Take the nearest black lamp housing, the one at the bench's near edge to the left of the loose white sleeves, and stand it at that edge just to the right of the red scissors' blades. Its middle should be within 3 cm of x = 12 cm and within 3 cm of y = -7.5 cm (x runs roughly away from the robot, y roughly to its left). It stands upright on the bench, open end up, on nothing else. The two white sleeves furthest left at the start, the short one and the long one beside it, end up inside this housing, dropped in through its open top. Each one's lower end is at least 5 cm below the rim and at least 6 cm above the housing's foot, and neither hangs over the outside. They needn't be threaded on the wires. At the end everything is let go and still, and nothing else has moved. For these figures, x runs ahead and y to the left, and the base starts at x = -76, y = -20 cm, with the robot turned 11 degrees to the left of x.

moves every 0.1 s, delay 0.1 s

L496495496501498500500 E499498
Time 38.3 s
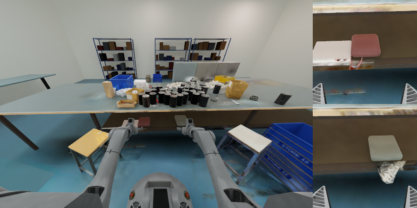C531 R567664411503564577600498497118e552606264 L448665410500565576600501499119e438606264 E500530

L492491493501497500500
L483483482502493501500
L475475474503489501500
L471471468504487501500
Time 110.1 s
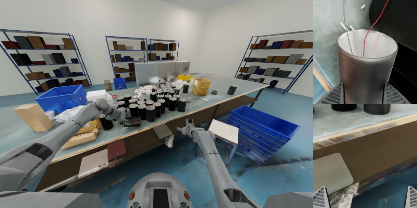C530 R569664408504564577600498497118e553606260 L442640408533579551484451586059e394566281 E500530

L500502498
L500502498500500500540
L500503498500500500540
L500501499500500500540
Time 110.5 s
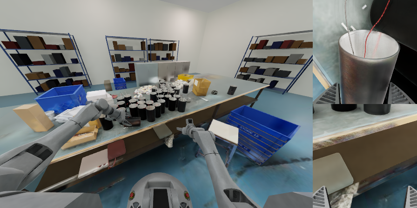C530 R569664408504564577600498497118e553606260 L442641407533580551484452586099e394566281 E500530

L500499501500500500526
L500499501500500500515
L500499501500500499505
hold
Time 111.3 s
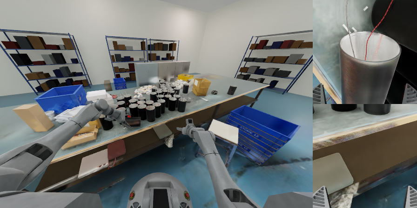C530 R569664408504564577600498497118e553606260 L442642407530581550484452587119e396565284 E500530

L500500505498494514500
L500501506496492519500
L501494510498492520500e515465546
L493484517500491520500
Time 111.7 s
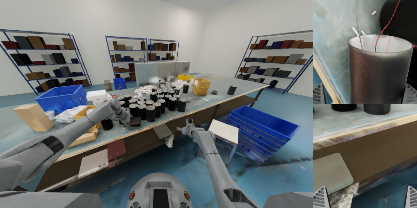C530 R569664408504564577600498497118e553606260 L444648405507589545489456589120e400561293 E500530

L491479520502493514500
L496480517502495508500
L496491508501497504500
L498492506
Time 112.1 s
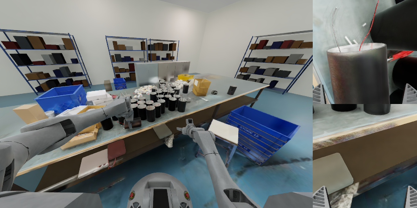C530 R569664408504564577600498497118e553606260 L442643410491589546490454588120e406552305 E500530

L498498501
L498500500
L498500500
hold
hold
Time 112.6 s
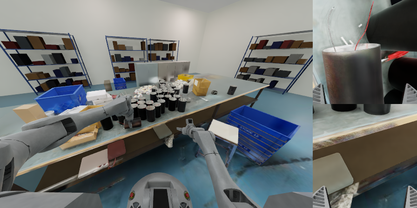C530 R569664408504564577600498497118e553606260 L442643410490588546490454588120e406551305 E500530

hold
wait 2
L501503499500498500500
L502505498500496500500
L502508497500495500500
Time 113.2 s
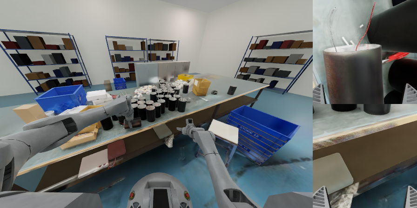C530 R569664408504564577600498497118e553606260 L443644409490589545487454588120e407551306 E500530

L502508498501495500500e507496507
L501508498501495500500e506494507
L500499503502496500500
L501499502
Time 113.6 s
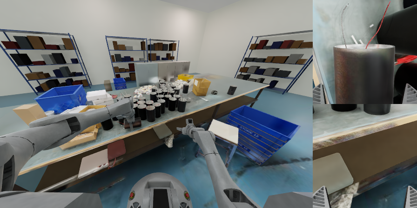C530 R569664408504564577600498497118e553606260 L443647408487588545480453586120e410551308 E500530

hold
L500501500500500500460
L500501500500500500460
L500501500500500500460
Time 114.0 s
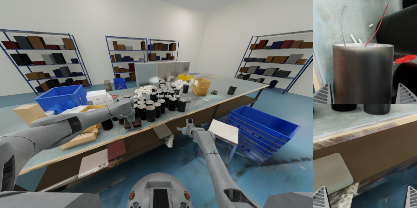C530 R569664408504564577600498497118e553606260 L443647408487588545480453586087e410551308 E500530

L500501500500500501460
L500501500500500500460
L500501500500500500460
hold
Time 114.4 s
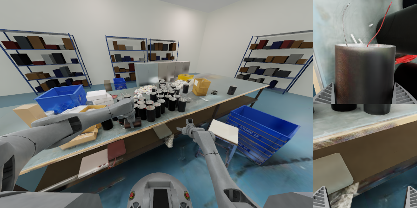C530 R569664408504564577600498497118e553606260 L443647409486588545480453586087e410551308 E500530

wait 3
L500497500
L500493500
L500490500
L500487502
L500489503
L500493503
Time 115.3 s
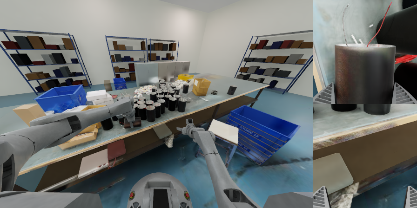C530 R569664408504564577600498497118e553606260 L443645408487589544480454587087e410550308 E500530

L499495503
L499495503
L499495502
L500495502
L500496502e500494502
L500497502e500495502
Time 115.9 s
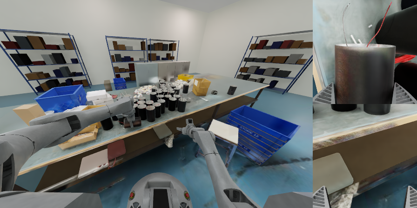C530 R569664408504564577600498497118e553606260 L443644408486589544480454586087e410549309 E500530

L500496502
hold
hold
hold
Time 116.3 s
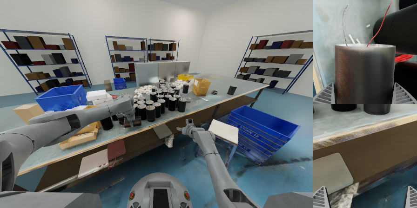C530 R569664408504564577600498497118e553606260 L443644408486588545480454586087e410548309 E500530

hold
hold
hold
hold
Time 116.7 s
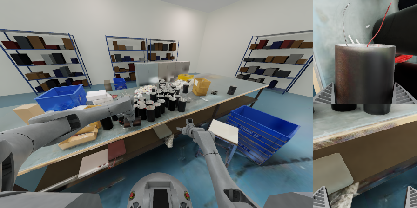C530 R569664408504564577600498497118e553606260 L443644408486588545480453586087e409548309 E500530

hold
hold
L500495499
L501490498
L502489498501502502490
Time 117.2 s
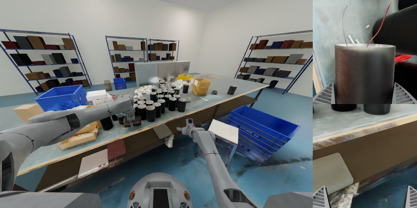C530 R569664408504564577600498497118e553606260 L443642408486588545480453586087e409548309 E500530

L502490498503505505490
L501491500506508509490
L501492501508510511490
L502492502509511511490e497491500
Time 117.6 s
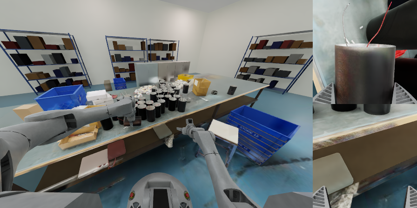C530 R569664408504564577600498497118e553606260 L445640406481582554498445584087e408545309 E500530

L502491503509511511490e498489502
L502486505509511511490
L502486506509511512490
L503489503509511511490
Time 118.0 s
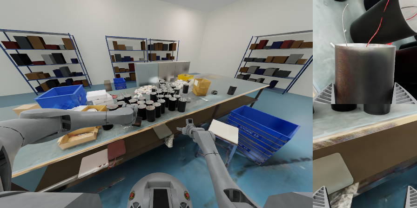C530 R569664408504564577600498497118e553606260 L445638406478572566521438575087e407544309 E500530

L504488504510511511490
L503490503509511511490
L504491503509511511490
L504490504509512512490
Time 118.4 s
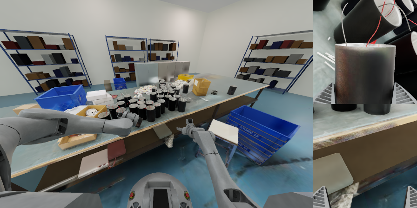C530 R569664408504564577600498497118e553606260 L446636407479561576541435564087e408544309 E500530

L505491504509511512490
L506490505509511511490
L505492505509511511490
L504493505509512511490
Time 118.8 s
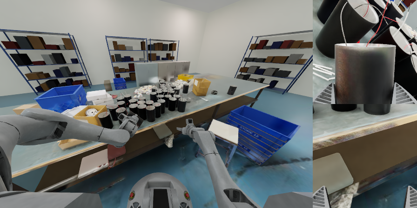C530 R569664408504564577600498497118e553606260 L448634407483549586561437548087e408546309 E500530

L505494505509512512490
L505495505509512512490
L506496505509511512490e495514491
L507497504508512512490e493516489
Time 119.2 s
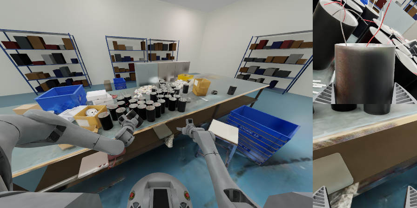C530 R569664408504564577600498497118e553606260 L451630409493532594579444525087e408549307 E500530

L500510498506511513490
L502507500507511513490
L505503503508511512490
L507505503508512512490e497515491
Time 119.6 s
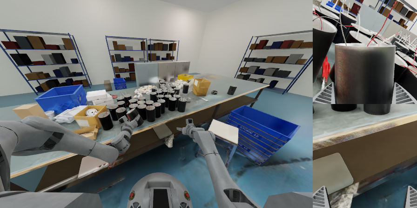C530 R569664408504564577600498497118e554606260 L451632410501523597589456509087e407554305 E500530

L507506503508512512490e496515490
L502512500506511513490
L503511502507511513490
L506507504508511513490
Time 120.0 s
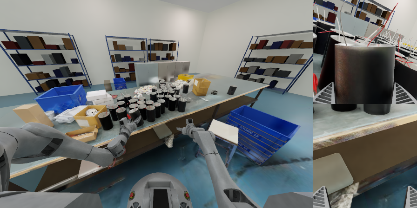C530 R569664408504564577600498497118e554606260 L453633412515513598595472489087e407558303 E500530

L507507502508511513490
L507505503508512512490e502514494
L506505503508512511490e502515493
L501512499505508510490
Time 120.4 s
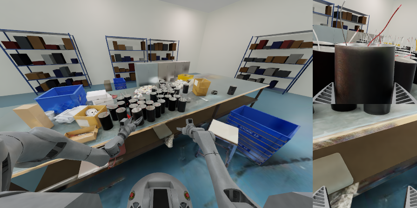C530 R569664408504564577600498497118e554606260 L456634414530504595595490471087e409563302 E500530

L502510498503506508490
L504502499502504504490
hold
L502501499
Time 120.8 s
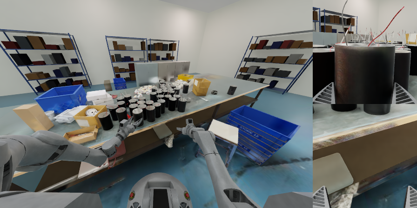C530 R569664408504564577600498497118e554606260 L456636414534504594594497466087e410565301 E500530

L502501499
hold
hold
hold
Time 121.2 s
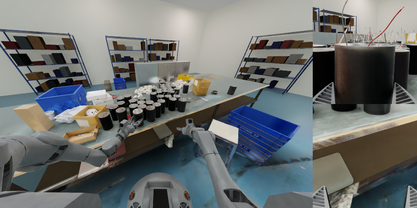C530 R569664408504564577600498497118e554606260 L457636414534504594594498466087e411566301 E500530

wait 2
L501503499
L501507499
L502510498
L500511499
L499509499
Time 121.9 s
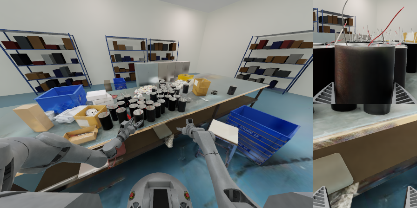C530 R569664408504564577600498497118e554606260 L458639413535504594594498465087e412568301 E500530

L498506500
L497504501e498506494
L497504501e497506494
L497511496
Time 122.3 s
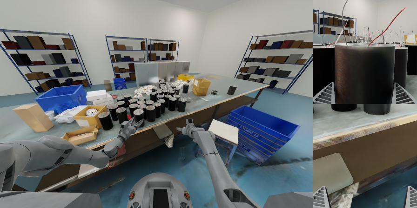C530 R569664408504564577600498497118e554606260 L458640414535503594594497466087e413570300 E500530

L498508498
L498503500
L498503500
L498503500
L498503500
L499502500
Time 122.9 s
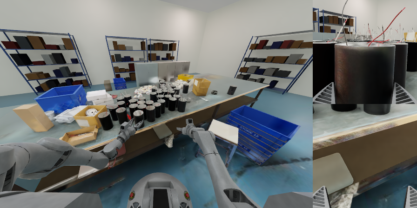C530 R569664408504564577600498497118e554606260 L458641413535504594594498465087e413571299 E500530

hold
L499501500500499500534
L500501500500499500534
L501500500500500500530
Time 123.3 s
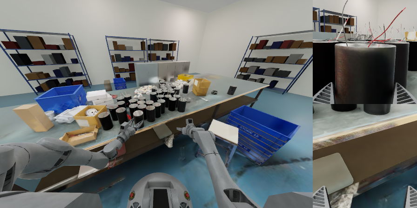C530 R569664408504564577600498497118e554606260 L457641414534504594594498466117e413571299 E500530

L501500499500500500506
hold
hold
hold
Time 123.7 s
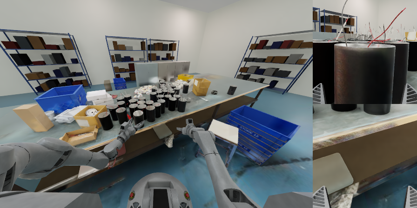C530 R569664408504564577600498497118e554606260 L457641413534504594594498466119e412571299 E500530

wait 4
L497499492
L494498484
L489495476
L486493470
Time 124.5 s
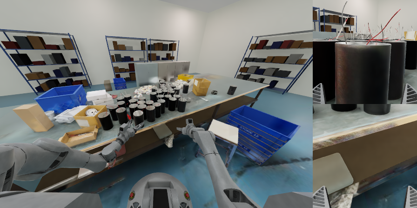C530 R569664408504564577600498497118e554606260 L456641407534504594594498466119e408568297 E500530

L481493476495503502489e463474481
L478493484490505505489e454457479
L471496490485507510475
L472493496482509512481
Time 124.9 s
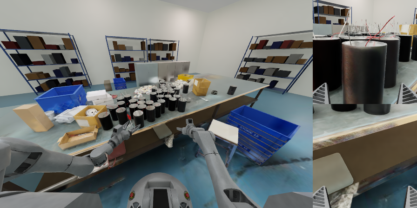C530 R569664408504564577600498497118e554606260 L450641397542519589591499458094e395555289 E500530

L468487503482509512474
L468487503482509512482
L468490503482508512473
L470491504481509511482
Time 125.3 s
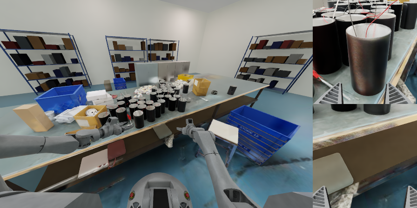C530 R569664408504564577600498497118e554606260 L440639395548550572583501444054e384533281 E500530

L472494506481508512482
L471497508482506514490
L475501509482506516490
L475504512482505516495
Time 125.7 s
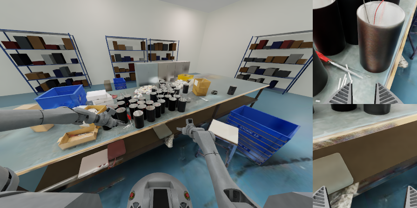C530 R569664408504564577600498497118e554606260 L429640397542576550577500436032e388523287 E500530

L478506513482505516491
L481508513481505517494
L488513513485504513495
L493517513489503510500
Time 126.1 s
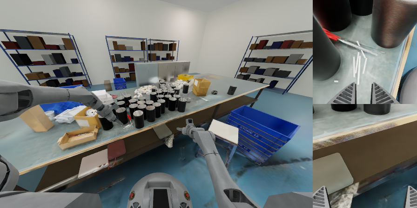C530 R569664408504564577600498497118e554606260 L420643402526592527572500431022e402519305 E500530

L499528507494501505500
L506533507
L508529503
L509521501
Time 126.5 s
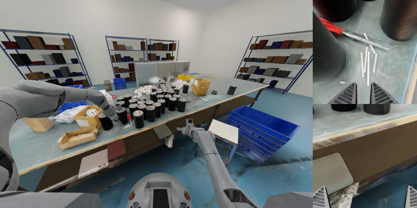C530 R569664408504564577600498497118e554606260 L419655405521595523571501430021e415525315 E500530

L507510500
L506504499
L505500500
L504500500
